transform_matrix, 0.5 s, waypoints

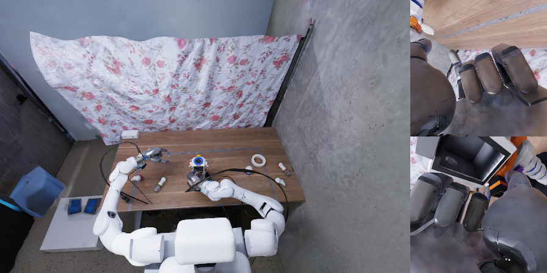R 476 26 186, 84 -24 -49, -28 -96 -1, 30, tips -46 -135 236, -45 -175 240, -20 -140 138, -1 -142 133, 16 -149 128. L 572 220 247, -16 -66 -73, 99 -12 -10, 29, tips -85 143 213, -84 184 218, -43 152 124, -25 150 119, -8 162 111. Camera -118 13 1284, 65 -4 -76, -6 -100 1
right matrix: 0.469 -0.282 0.837 0.476 -0.149 -0.959 -0.240 0.026 0.870 -0.012 -0.492 0.186; gripper: 0.030; thumb: -0.046 -0.135 0.236; index: -0.045 -0.175 0.240; middle: -0.020 -0.140 0.138; ring: -0.001 -0.142 0.133; little: 0.016 -0.149 0.128
left matrix: 0.019 0.987 -0.158 0.572 0.742 -0.120 -0.659 0.220 -0.670 -0.105 -0.735 0.247; gripper: 0.029; thumb: -0.085 0.143 0.213; index: -0.084 0.184 0.218; middle: -0.043 0.152 0.124; ring: -0.025 0.150 0.119; little: -0.008 0.162 0.111

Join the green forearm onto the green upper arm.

right matrix: 0.470 -0.273 0.839 0.474 -0.151 -0.962 -0.228 0.028 0.870 -0.020 -0.493 0.191; gripper: 0.039; thumb: -0.047 -0.133 0.237; index: -0.046 -0.178 0.241
left matrix: 0.017 0.987 -0.158 0.573 0.742 -0.118 -0.660 0.220 -0.670 -0.106 -0.735 0.247; gripper: 0.031; thumb: -0.085 0.143 0.212; index: -0.084 0.183 0.217
